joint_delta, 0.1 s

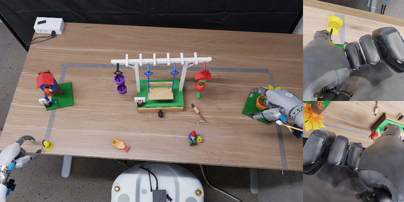R joints -78 -38 38 -129 -16 1 59, 441 -316 269, 9 43 -90, -98 19 -1, 65, tips -54 -127 238, -52 -203 238, -20 -146 137, 1 -146 132, 19 -154 122. L joints 97 15 -46 -100 27 -25 -26, 306 519 62, 40 -45 -80, 73 68 -2, 43, tips -38 144 234, -37 198 235, -8 146 136, 12 148 130, 31 153 121. Camera 26 25 1133, 43 2 -90, 5 -100 0

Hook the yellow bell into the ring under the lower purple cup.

R485498522515520494493502t500500500i500500500 L500500500500500500500499t500500500i500500500m500500500r500500500
